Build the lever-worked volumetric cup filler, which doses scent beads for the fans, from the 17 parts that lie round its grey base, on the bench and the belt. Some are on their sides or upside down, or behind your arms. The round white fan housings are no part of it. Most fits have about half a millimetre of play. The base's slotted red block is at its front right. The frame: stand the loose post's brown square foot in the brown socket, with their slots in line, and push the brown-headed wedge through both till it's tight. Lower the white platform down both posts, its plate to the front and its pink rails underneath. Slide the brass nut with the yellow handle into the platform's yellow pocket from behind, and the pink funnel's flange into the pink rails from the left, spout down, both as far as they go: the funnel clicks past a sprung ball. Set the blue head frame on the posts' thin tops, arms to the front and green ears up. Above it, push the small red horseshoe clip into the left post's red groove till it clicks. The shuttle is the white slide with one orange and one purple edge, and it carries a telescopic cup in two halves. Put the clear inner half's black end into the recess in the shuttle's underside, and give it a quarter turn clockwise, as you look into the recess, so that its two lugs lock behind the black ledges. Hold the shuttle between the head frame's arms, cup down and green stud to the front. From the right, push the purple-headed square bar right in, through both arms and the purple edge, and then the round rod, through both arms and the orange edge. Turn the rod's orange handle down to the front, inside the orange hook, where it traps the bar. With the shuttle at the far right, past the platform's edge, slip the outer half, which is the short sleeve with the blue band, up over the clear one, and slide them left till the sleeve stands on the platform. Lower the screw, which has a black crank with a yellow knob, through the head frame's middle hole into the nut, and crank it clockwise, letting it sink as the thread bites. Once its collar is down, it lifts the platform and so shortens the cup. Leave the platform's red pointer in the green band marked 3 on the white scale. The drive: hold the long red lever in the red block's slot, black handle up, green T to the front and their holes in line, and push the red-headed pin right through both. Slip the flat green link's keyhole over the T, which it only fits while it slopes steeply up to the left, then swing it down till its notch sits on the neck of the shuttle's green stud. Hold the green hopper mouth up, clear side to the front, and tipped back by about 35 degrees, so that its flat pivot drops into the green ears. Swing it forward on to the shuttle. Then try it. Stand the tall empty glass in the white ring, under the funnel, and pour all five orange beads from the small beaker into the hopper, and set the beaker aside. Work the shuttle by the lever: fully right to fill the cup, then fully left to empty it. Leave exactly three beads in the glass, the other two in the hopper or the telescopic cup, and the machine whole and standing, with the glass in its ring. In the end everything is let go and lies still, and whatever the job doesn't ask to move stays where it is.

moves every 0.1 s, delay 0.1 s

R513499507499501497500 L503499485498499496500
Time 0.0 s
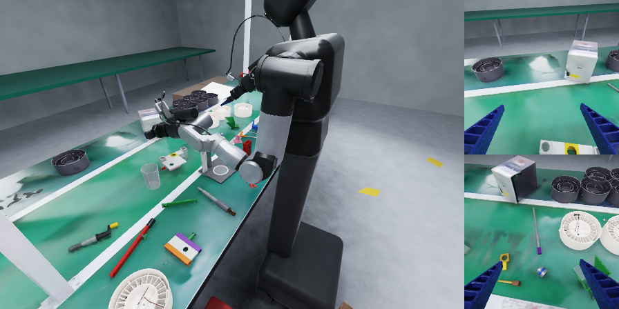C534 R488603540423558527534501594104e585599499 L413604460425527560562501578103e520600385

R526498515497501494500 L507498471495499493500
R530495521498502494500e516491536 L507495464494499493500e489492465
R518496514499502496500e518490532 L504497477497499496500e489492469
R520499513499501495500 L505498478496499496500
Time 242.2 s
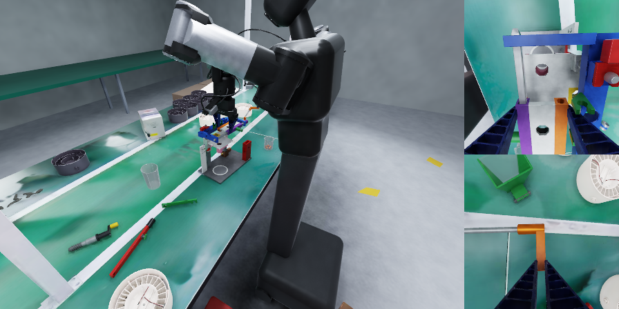C534 R541621565481594530542480588012e610527552 L491608458495600493422500562064e469509407

R509485479488508491490
R508482480488508491490e491509503
R509481478487508491490e490510503
R508477477488508491490
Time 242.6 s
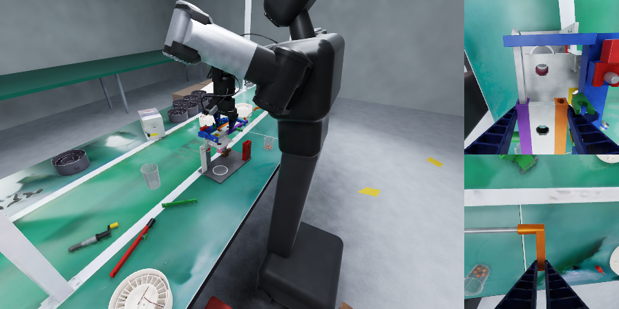C534 R547615555499599512551490585012e606529553 L491608458495600493422500562064e469509407

R510476476488508490490
R508476474488507491490
R507476474489505491490
R503480474491504493490
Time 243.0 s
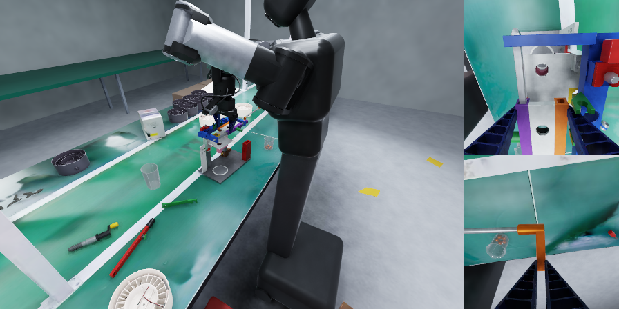C534 R553604543517598491560497580012e600531554 L491608458495600493422500562064e469509407

R500483475493503494490e487491502
R499490482496501496490e489487501
R498495493
R498497494499500499490
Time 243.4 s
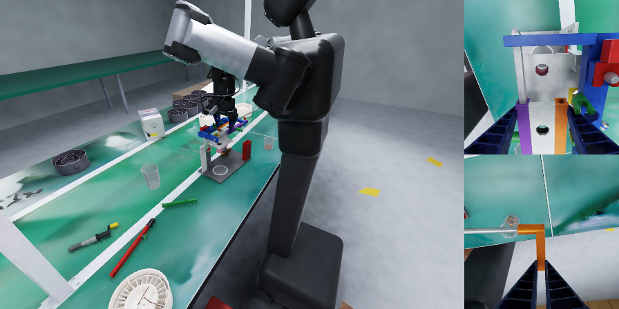C534 R552600536522596484562499578012e596529555 L491608458495600493422500562064e469509407

R498497493
R498498493499501499490e496492500
R498498493e496489500
R498497496499500499490
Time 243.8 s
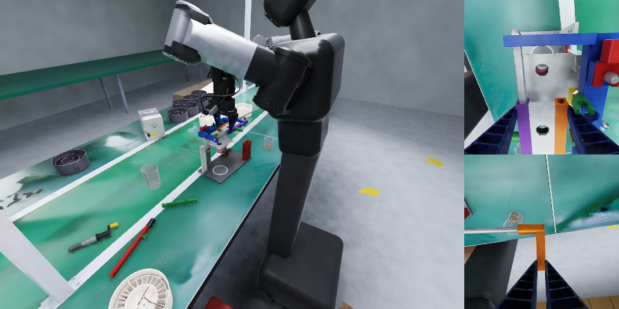C534 R552599533523596482563499577012e594528555 L491608458495600493422500562064e469509407

R499498497
hold
hold
hold
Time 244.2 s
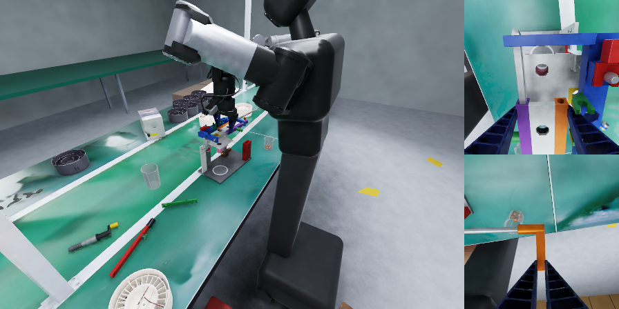C534 R552598532524595482563499578012e594527555 L491608458495600493422500562064e469509407

R498499498
R496499497
R495499496
R495499496500499500490
R496499498e496493500
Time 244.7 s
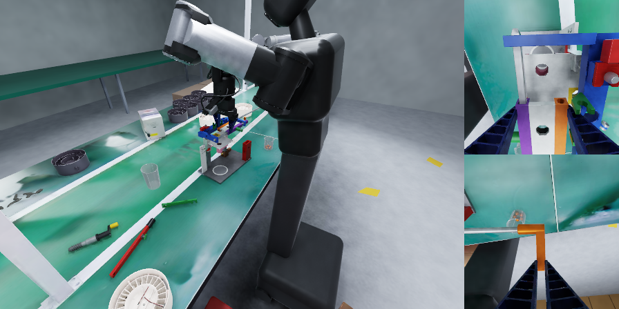C534 R550598531524595481563499578012e592528555 L491608458495600493422500562064e469509407

Re498492500
hold
hold
R499500499
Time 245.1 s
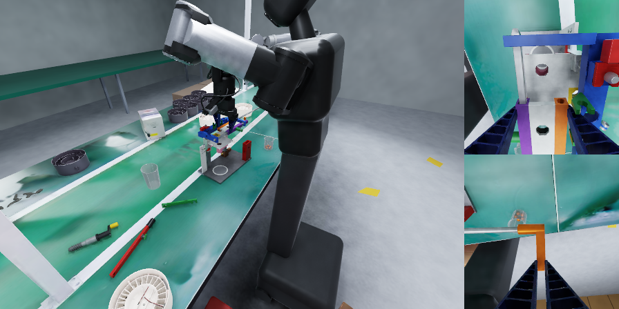C534 R549598531524595482562499578012e591526555 L491608458495600493422500562064e469509407

R497500497
R497500496
R497500496
R496500494e496493500
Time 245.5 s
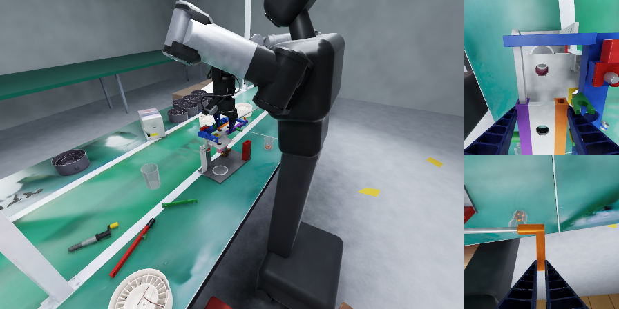C534 R549598530524595482562499578012e590526555 L491608458495600493422500562064e469509407

R495500493e496491499
R500500500500500500490
hold
hold
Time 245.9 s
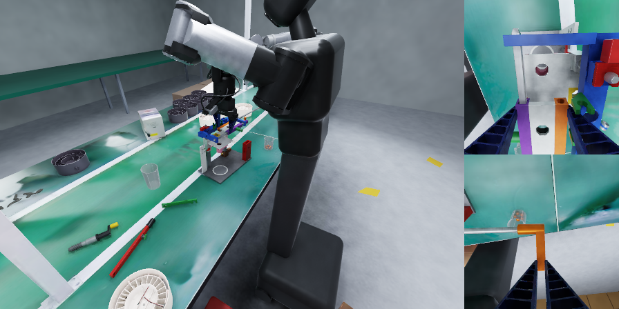C534 R549598530525595483562498578012e589524555 L491608458495600493422500562064e469509407

hold
hold
R500500500
R501500501
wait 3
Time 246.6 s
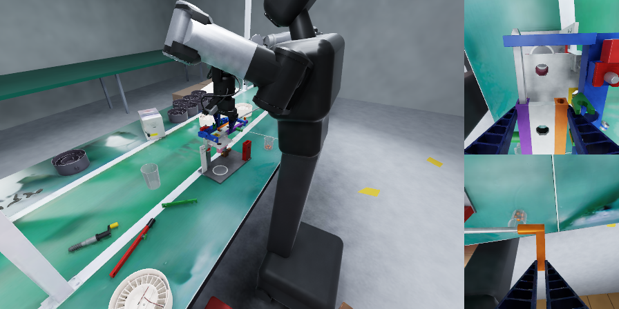C534 R549598530525595482562498578012e590524555 L491608458495600493422500562064e469509407

hold
R500500501
R499500501500498501490
hold
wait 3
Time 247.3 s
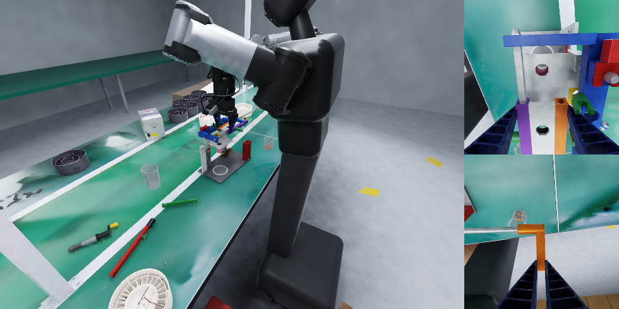C534 R549598530525595482561499579012e590524555 L491608458495600493422500562064e469509407

R499500498
R497500496
R496500495
R496500495e494494499
R496500495e494493499
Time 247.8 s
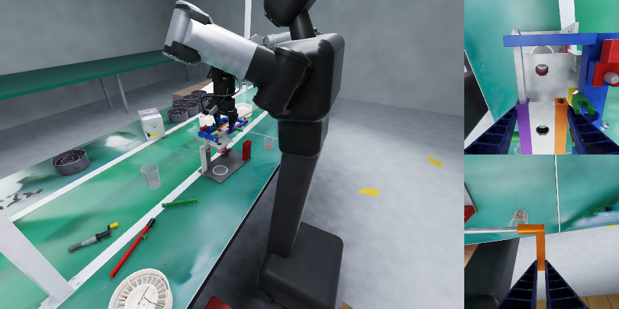C534 R548598529524595482561499579012e589524555 L491608458495600493422500562064e469509407

R497499497
R497500496
R497500495
R497500495
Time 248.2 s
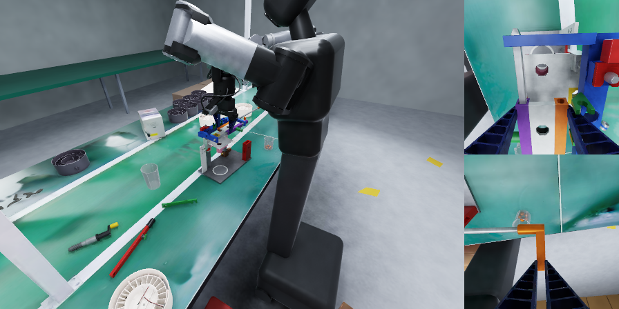C534 R547598527524595483561499579012e587523555 L491608458495600493422500562064e469509407

R496500495
R496500495
R497500495e494494499
R497500495e494493499
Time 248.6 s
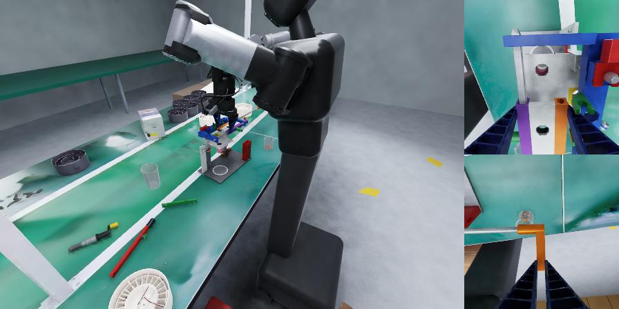C534 R545598525524595483561499579012e585523555 L491608458495600493422500562064e469509407

R498500496
R497500496
R496500495
R496500495
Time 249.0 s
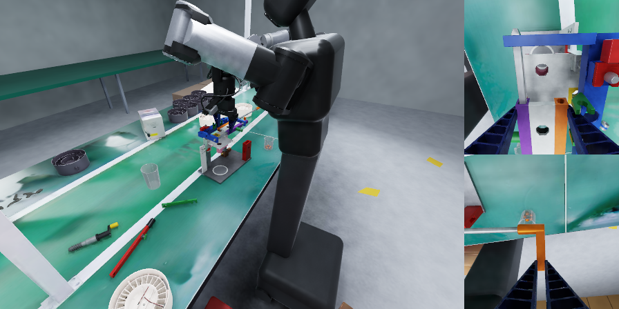C534 R544598524524595483561499579012e584522555 L491608458495600493422500562064e469509407

R497500495
R498500497
R497500496e495494499
R497500495e494494499
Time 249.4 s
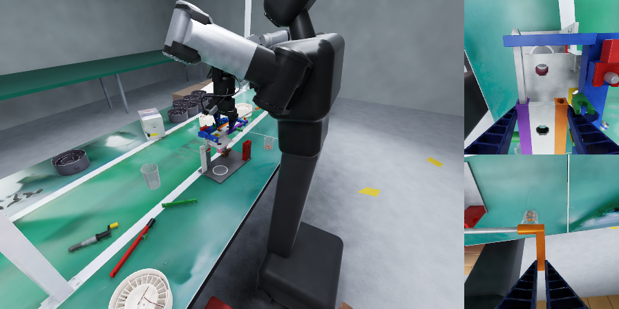C534 R542598522524595483561499579012e582522555 L491608458495600493422500562064e469509407

R497500495
R498500496
R497500496498500501490
R497500495
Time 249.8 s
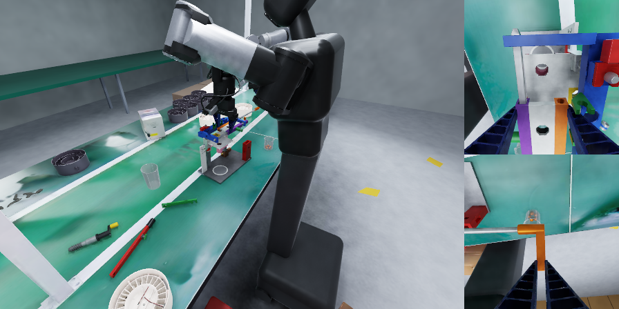C534 R541598521524595482561499579012e581521554 L491608458495600493422500562064e469509407

R497500495
R497500496
R496500496
R496499495e493495498
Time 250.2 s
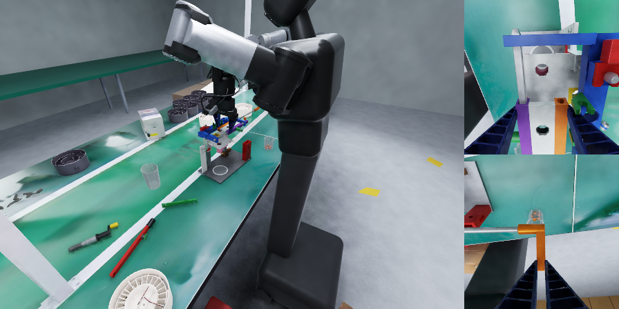C534 R540598519524595481561501579012e580521554 L491608458495600493422500562064e469509407

R496499495e493495498
R498500497
R497500496
R496500495
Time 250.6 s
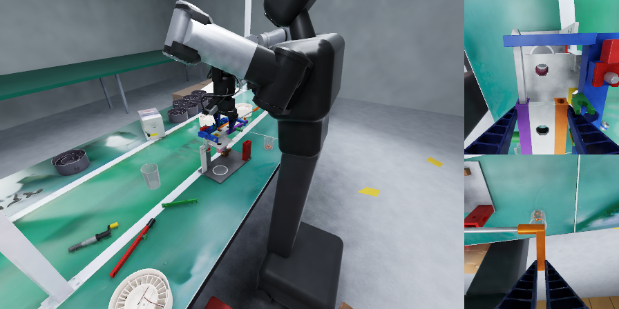C534 R539598518523595481561501579012e578520554 L491608458495600493422500562064e469509407

R496500494
R497500496
R497500496
R497500495
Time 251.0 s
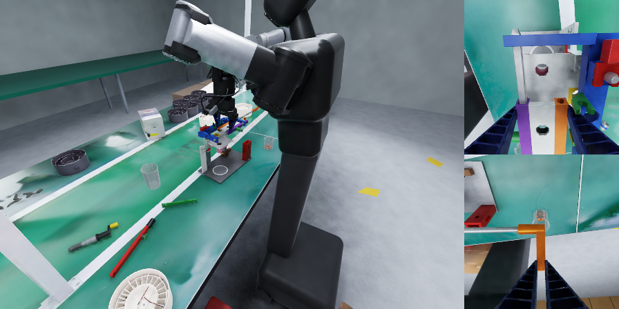C534 R538598516523595481561501579012e576521554 L491608458495600493422500562064e469509407

R496500495
R497500497
R498500496e494495498
R497500495e493495498
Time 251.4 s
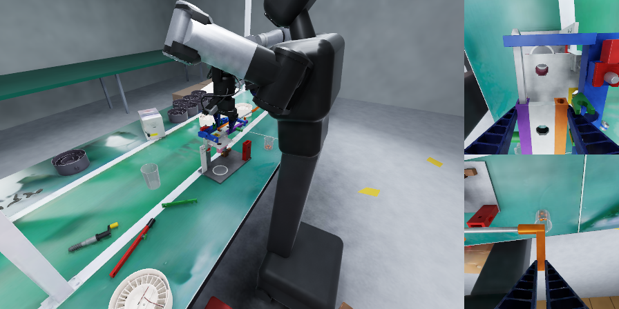C534 R537598515523595481561501579012e575521553 L491608458495600493422500562064e469509407

R496499495
R498500496
R498500497
R497500495
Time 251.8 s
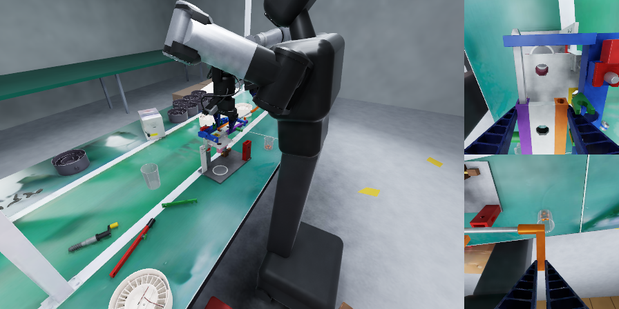C534 R536598513523595481561501579012e573520553 L491608458495600493422500562064e469509407

R496500494
R497500496
R497500496500501500490
R496500495
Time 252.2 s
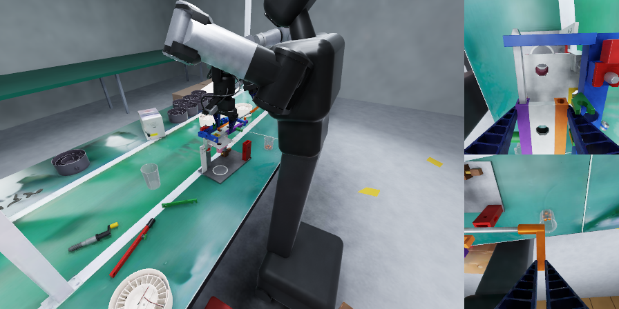C534 R534598512523595481561501579012e572520553 L491608458495600493422500562064e469509407

R496500495
R497500497
R497500496
R496500495
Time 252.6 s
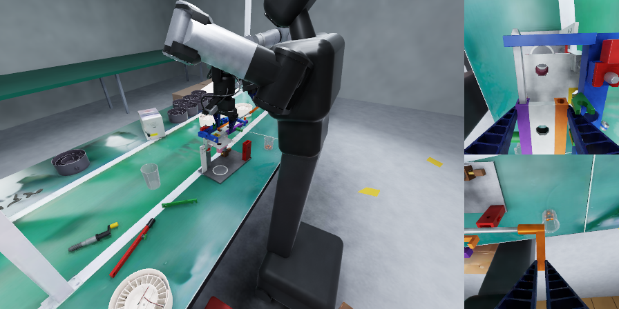C534 R533598510523595481562501579012e570520552 L491608458495600493422500562064e469509407

R496500495
R498500497
R497500496
R496500495
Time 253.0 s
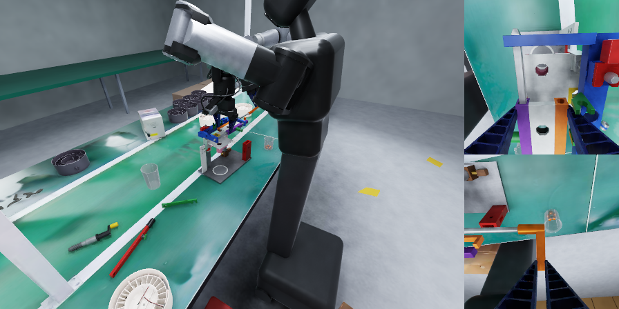C534 R532598508523595481562501579012e568521552 L491608458495600493422500562064e469509407

R496500495
R498500497499501501490
R497500496
R496499495500500500490
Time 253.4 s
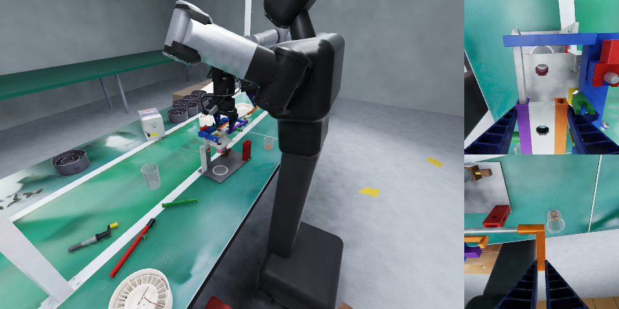C534 R531598507522595480562501578012e567521552 L491608458495600493422500562064e469509407

R495499494
R497500496
R497500497
R496500495
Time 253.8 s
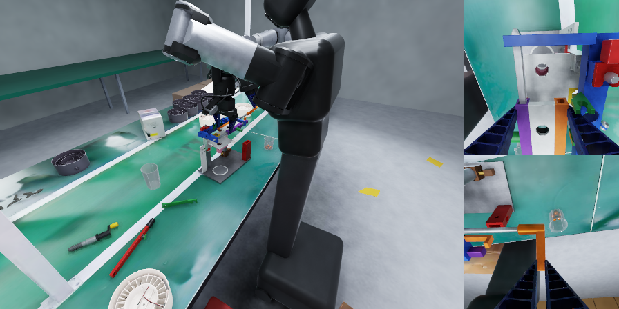C534 R530598505523595480562501578012e566521551 L491608458495600493422500562064e469509407

R496500495
R497500497
R497500496
R496500495
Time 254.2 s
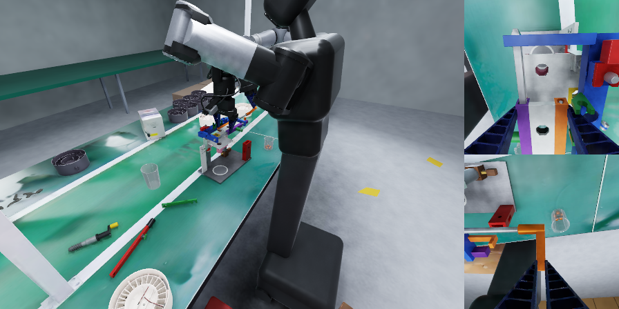C534 R529598504523595481562501578012e564521551 L491608458495600493422500562064e469509407

R495500495
R496499496
R497499496
R496500496501499499490
